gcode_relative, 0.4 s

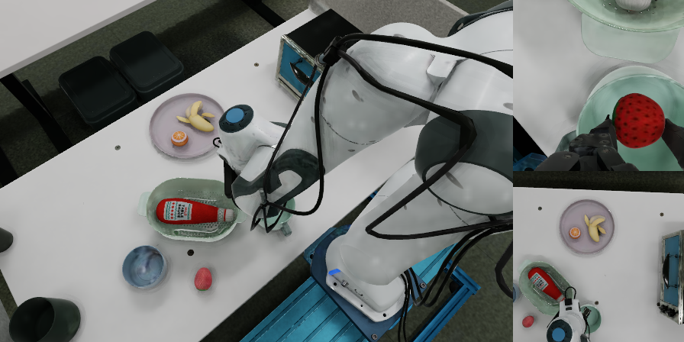R 262 67 105, -12 -10 -99, 82 -57 -4, 39. Camera 7 318 1008, 35 -29 -89, -64 -77 0

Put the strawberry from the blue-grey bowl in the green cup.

G91 G1 X-2.4 Y-2.3 Z-16.3 A0.0 B0.0 C0.0 S0.2
